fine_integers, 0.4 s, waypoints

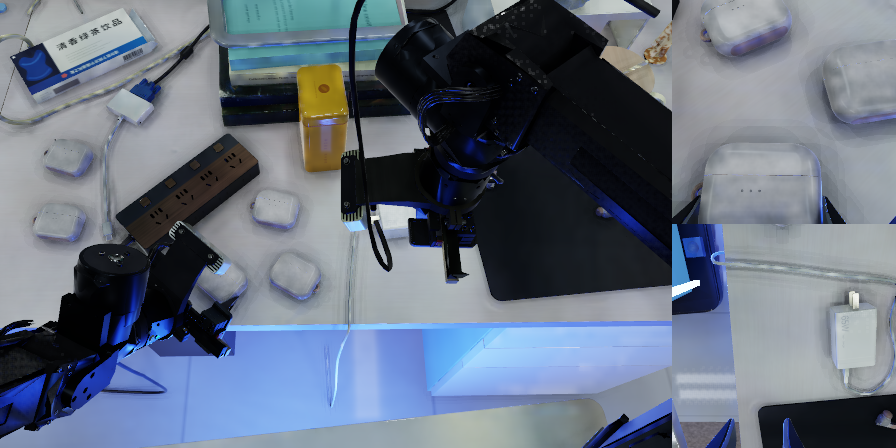R 257 -134 171, 0 7 -100, 100 -10 -1, 24. L 271 106 18, 50 -52 -69, -72 -69 0, 59. Camera 21 -2 688, 43 -7 -90, -11 -99 3
25664,-13415,17075,-22847,-20763,-677,2354,27077,10623,1785,24220,-10330,10302,5922

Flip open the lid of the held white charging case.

25665,-13415,17077,-22845,-20762,-680,2240,30337,4648,9178,21239,-9764,11496,1909
